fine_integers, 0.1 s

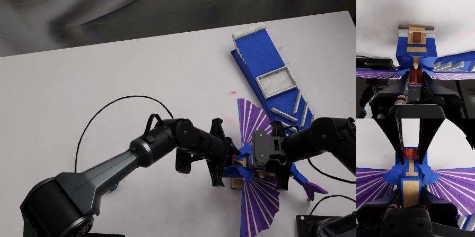R 180 -152 135, 5 43 -90, 99 -15 -2, 31. L 190 -88 150, -9 -62 -78, 99 -13 -1, 21. Camera -4 -1 843, 42 6 -91, -8 -99 -10
17958,-15190,13547,-21269,-18213,-4642,3109,18978,-8799,14959,19618,17329,-7033,2080

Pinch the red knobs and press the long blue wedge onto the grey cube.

17989,-15320,13106,-21366,-18127,-4691,0,18981,-8804,14962,19616,17336,-7030,2011
